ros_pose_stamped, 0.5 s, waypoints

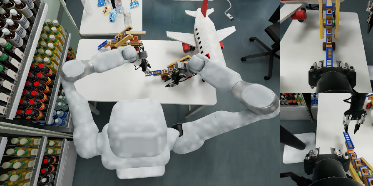R 369 -219 206, -2 46 -89, 99 -9 -7, 41. L 515 -133 131, 0 -50 -87, -100 -2 1, 47. Camera -27 -25 1216, 32 -1 -95, -6 -100 -1
right_pose: {position: {x: 0.3690, y: -0.2189, z: 0.2060}, orientation: {x: -0.722, y: -0.649, z: -0.151, w: 0.186}}
right_gripper: {position: 0.0415}
left_pose: {position: {x: 0.5151, y: -0.1326, z: 0.1313}, orientation: {x: 0.690, y: -0.676, z: 0.183, w: 0.184}}
left_gripper: {position: 0.0472}

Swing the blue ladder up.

right_pose: {position: {x: 0.3690, y: -0.2188, z: 0.2059}, orientation: {x: -0.722, y: -0.649, z: -0.151, w: 0.186}}
right_gripper: {position: 0.0418}
left_pose: {position: {x: 0.5176, y: -0.1566, z: 0.0818}, orientation: {x: 0.686, y: -0.680, z: 0.185, w: 0.181}}
